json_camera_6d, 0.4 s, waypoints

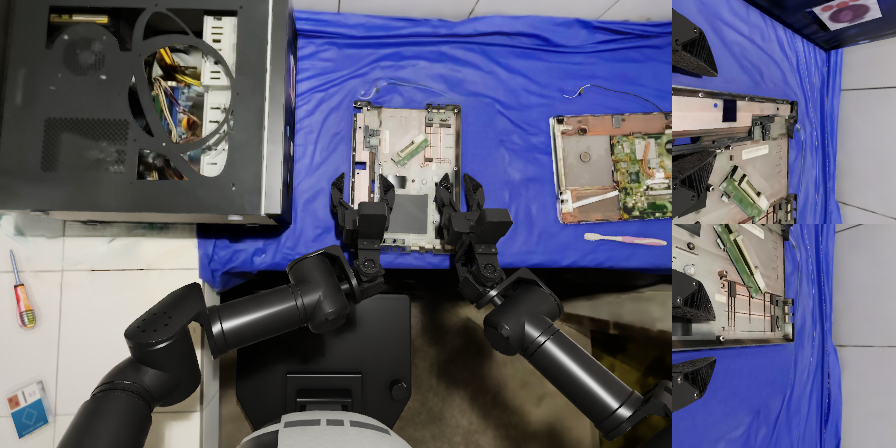R 265 -102 843, 2 -82 57, 100 4 2, 36. L 56 -107 833, 1 -82 57, 100 3 3, 74. Camera 843, 3 -8 -100
{"right": {"position": [0.265, -0.102, 0.843], "rotation": [0.041, -0.566, -0.823, 0.999, 0.037, 0.025], "gripper": 0.036}, "left": {"position": [0.056, -0.107, 0.833], "rotation": [0.042, -0.567, -0.823, 0.999, 0.034, 0.028], "gripper": 0.074}}

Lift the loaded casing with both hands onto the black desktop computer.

{"right": {"position": [0.265, -0.102, 0.849], "rotation": [0.036, -0.573, -0.818, 0.999, 0.028, 0.024], "gripper": 0.037}, "left": {"position": [0.056, -0.106, 0.839], "rotation": [0.043, -0.568, -0.822, 0.999, 0.036, 0.027], "gripper": 0.074}}
